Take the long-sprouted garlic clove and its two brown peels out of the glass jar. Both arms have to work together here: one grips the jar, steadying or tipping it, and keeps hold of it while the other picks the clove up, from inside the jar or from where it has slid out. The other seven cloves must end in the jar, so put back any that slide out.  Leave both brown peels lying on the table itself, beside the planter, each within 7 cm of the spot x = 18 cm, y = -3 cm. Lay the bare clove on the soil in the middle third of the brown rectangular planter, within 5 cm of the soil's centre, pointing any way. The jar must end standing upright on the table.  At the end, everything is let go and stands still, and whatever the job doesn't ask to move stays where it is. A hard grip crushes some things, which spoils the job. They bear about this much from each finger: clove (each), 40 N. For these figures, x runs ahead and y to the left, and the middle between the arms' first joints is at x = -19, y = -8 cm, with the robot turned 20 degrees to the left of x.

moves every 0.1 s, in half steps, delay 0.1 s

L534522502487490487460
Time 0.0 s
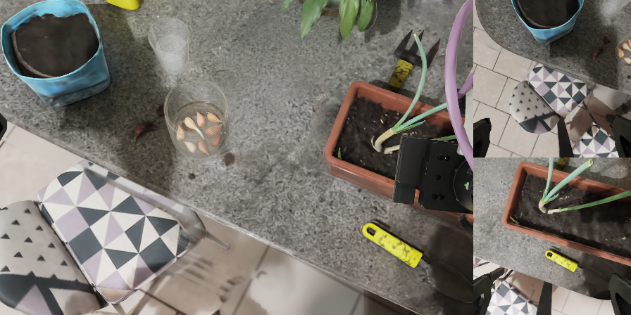C571 R559640296503589545600501490090 L421637309503589546600501491090

L568544505477480473460
L602566507464470460467
L614580505456462450488
L620582503452454446493
L622578502451452444500
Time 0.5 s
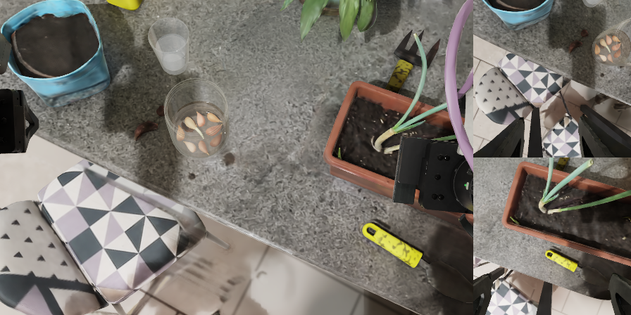C571 R559640296503589545600501490090 L437649311516594530598482505039

L622570504454450446500
L619564509454448448500
L611556511452448452500
L605550513450448454500
L597544514446446460500
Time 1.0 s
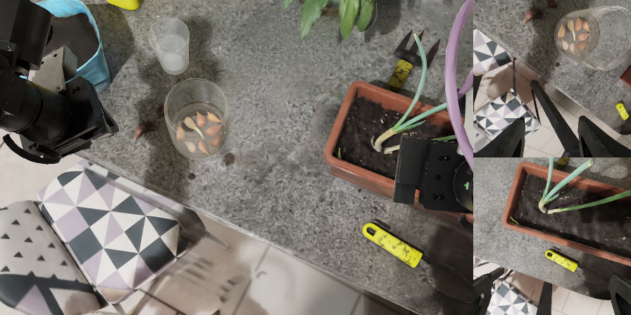C571 R559640296503589545600501490090 L458662314537592511584462538039

L593540514442444465500
L583528516439442471500
L575514523439442475500
L563500525439442481500
L555498520435444485500
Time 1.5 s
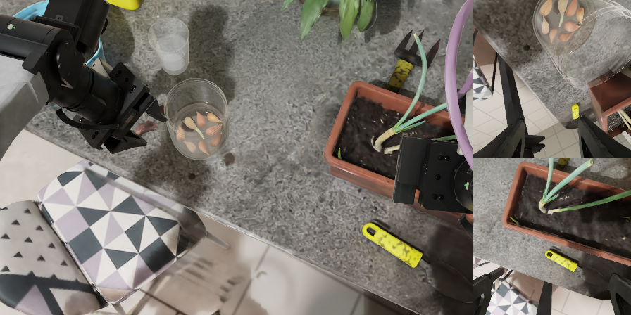C571 R559640296503589545600501490090 L473670321550586498559467574039

L544502508435450489500
L538506496436456493500
L533518486442462495500
L533528484448468494500
L529536479460478496500
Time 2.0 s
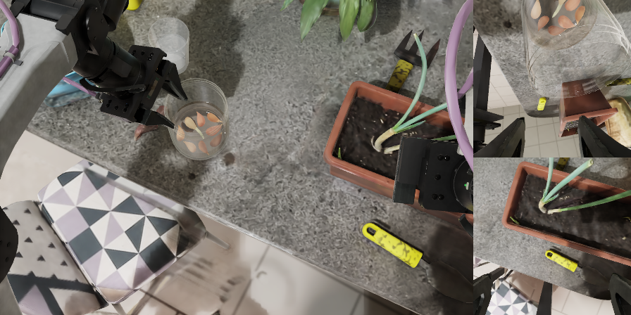C571 R559640296503589545600501490090 L479673326556582488536489592039

L525540479472486497500
L517528479480492497500
L511520479484494497500
L507510484486496497500
L507508482486498497500
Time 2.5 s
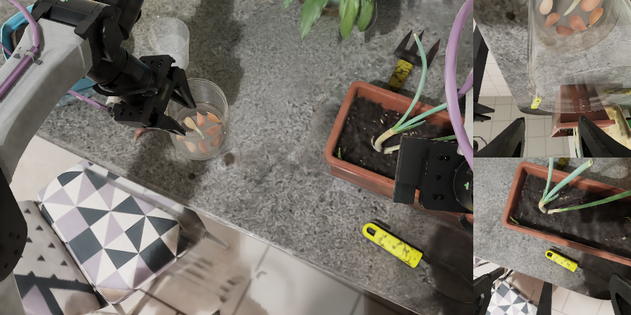C571 R559640296503589545600501490090 L482678325558580486531494595039

L505504482486498499500
L505506480486498499500
L503506480486498499500
L503506482488500501500
L501506486490500500500
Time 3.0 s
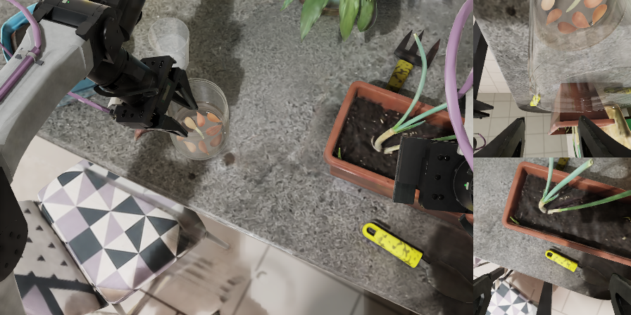C571 R559640296503589545600501490090 L482678324559579484530497595039

L500502492
hold
hold
hold
L500498504
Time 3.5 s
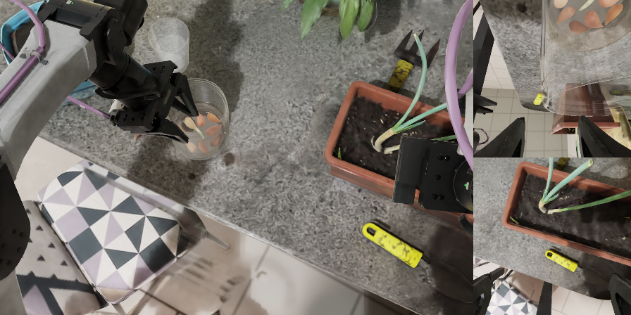C571 R559640296503589545600501490090 L482679322559579481530501595039

L500498504
L500498504
L500498504
L500498504
L500498504
L500498504
L508512500
L518528495
L520542493
L520552491
L512540497
L506530504
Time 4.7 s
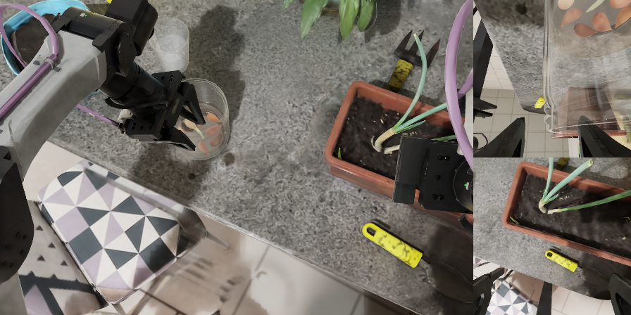C571 R559640296503589545600501490090 L485684321558579480531501595039

L504520504502498500462
L502514502502500500462
L502514498500500500483
L498514496500500502493
L498514496500500502493
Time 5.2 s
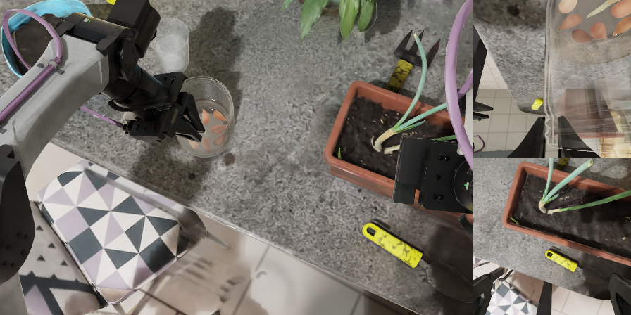C571 R559640296503589545600501490090 L486685322560578482530500596009

L498514496500502502493
L498506496
L498500496
L498484496
L498470496
L498458496
L500446498
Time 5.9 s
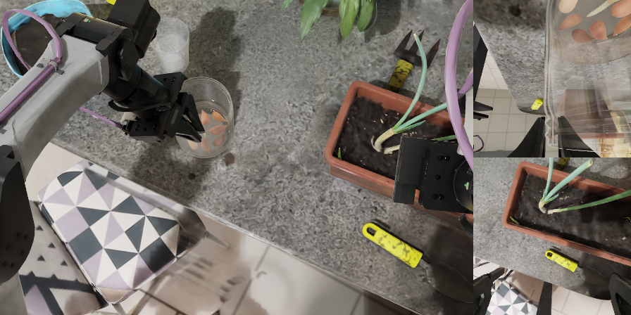C571 R559640296503589545600501490090 L485685321558579481529502596009

L502444502
L506444506506502496493
L508446508508502492493
L513448511510502490493
L515450513512502489493
